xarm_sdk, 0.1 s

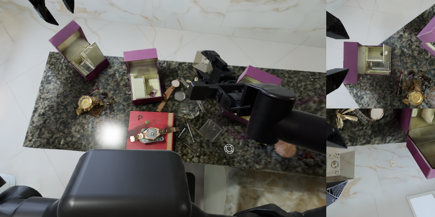R 501 -151 99, 78 35 -52, 59 -12 80, 59. L 546 304 234, 0 1 -100, -80 60 1, 55. Camera 113 -52 761, 29 4 -96, 9 -100 -1
right.set_servo_cartesian([500.6, -151.0, 98.7, 123.1, -17.7, 103.2])
right.set_gripper_position(491)
left.set_servo_cartesian([545.6, 303.8, 233.8, 179.6, 0.2, -126.6])
left.set_gripper_position(456)

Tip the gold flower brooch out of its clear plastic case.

right.set_servo_cartesian([493.9, -152.5, 99.9, 124.5, -23.8, 101.6])
right.set_gripper_position(437)
left.set_servo_cartesian([545.5, 304.0, 233.8, 179.5, 0.3, -126.6])
left.set_gripper_position(461)
